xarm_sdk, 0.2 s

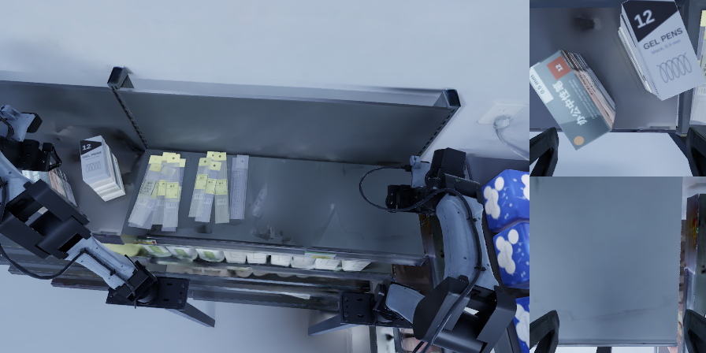R 258 -359 137, 33 0 -95, 0 -100 0, 91. L 251 577 235, 33 1 -95, 1 -100 -1, 91. Camera -114 1 930, 47 2 -88, 7 -100 1
right.set_servo_cartesian([258.2, -358.7, 137.5, -179.9, -19.0, 0.2])
right.set_gripper_position(789)
left.set_servo_cartesian([251.1, 576.6, 235.0, -179.5, -19.1, 0.3])
left.set_gripper_position(786)

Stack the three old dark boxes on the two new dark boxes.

right.set_servo_cartesian([258.4, -358.6, 137.5, -179.9, -19.0, 0.2])
right.set_gripper_position(795)
left.set_servo_cartesian([254.3, 577.1, 227.9, -180.6, -19.3, 0.5])
left.set_gripper_position(791)
